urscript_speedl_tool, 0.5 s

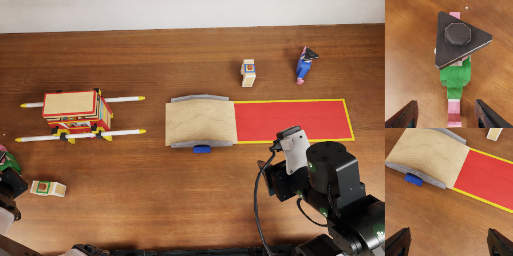R 183 586 154, -28 74 61, 91 1 41, 65. L -498 731 140, -44 73 53, 77 0 64, 49. Camera 793, 0 93 36, 100 0 0

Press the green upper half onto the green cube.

speedl(in_tool([0.000, 0.000, 0.000, 0.00, 0.00, 0.00]), a=5) # right
rq_move(76) # right
speedl(in_tool([0.005, 0.003, 0.003, -0.01, 0.01, 0.01]), a=5) # left
rq_move(118) # left
